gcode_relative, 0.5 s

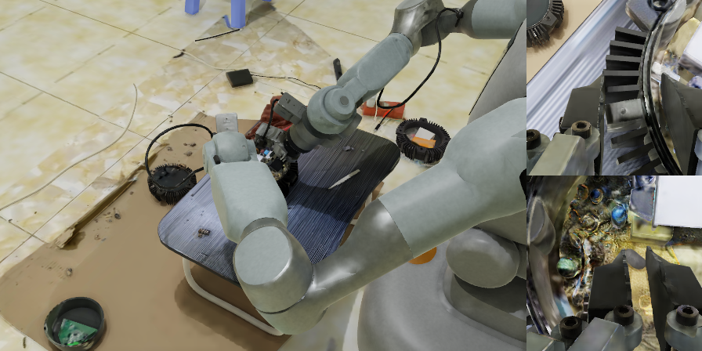R 502 25 38, 53 7 -85, 12 -99 0, 10. L 573 47 52, 39 -54 -74, -81 -59 0, 27. Camera 45 788 938, 35 -61 -71, -86 -51 1

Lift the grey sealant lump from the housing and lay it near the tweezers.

T1 G91 G1 X-8.0 Y-1.0 Z43.7 A0.0 B0.2 C0.0 S3.5
T2 G91 G1 X0.0 Y0.0 Z0.0 A0.0 B0.0 C0.0 S0.0
